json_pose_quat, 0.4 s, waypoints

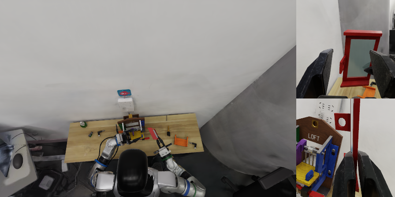R 225 -117 239, 89 44 11, 40 -88 25, 4. L 233 -3 308, 26 -91 31, -94 -31 -12, 43. Camera 30 -40 1205, 43 -2 -90, -1 -100 2
{"right": {"position": [0.225, -0.117, 0.239], "rotation": [0.074, -0.627, -0.234, -0.740], "gripper": 0.004}, "left": {"position": [0.233, -0.003, 0.308], "rotation": [0.442, 0.447, -0.384, 0.676], "gripper": 0.043}}

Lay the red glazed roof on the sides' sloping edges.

{"right": {"position": [0.204, -0.067, 0.305], "rotation": [0.282, -0.565, -0.094, -0.769], "gripper": 0.000}, "left": {"position": [0.233, 0.011, 0.310], "rotation": [0.216, 0.292, -0.616, 0.699], "gripper": 0.045}}
